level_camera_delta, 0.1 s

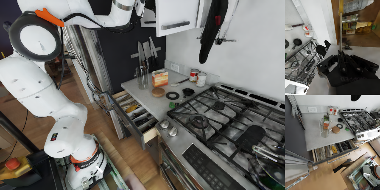R 169 -8 794, 91 37 20, 37 -93 2, 8. Camera 593, -6 57 82, 100 10 0

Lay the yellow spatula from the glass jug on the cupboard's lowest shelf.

R572501553502498501492
